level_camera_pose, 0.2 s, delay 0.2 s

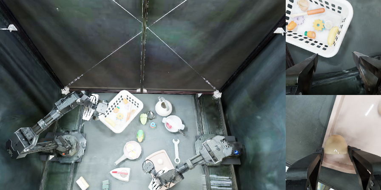R 129 1219 22, -1 100 1, 71 0 71, 41. L -230 1001 380, 34 94 0, -26 9 -96, 62. Camera 1247, 2 89 45, 100 -3 0
R532805256499600501571500571041 L443750345534594500474509404062

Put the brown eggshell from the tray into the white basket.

R532805256499600501571500571033
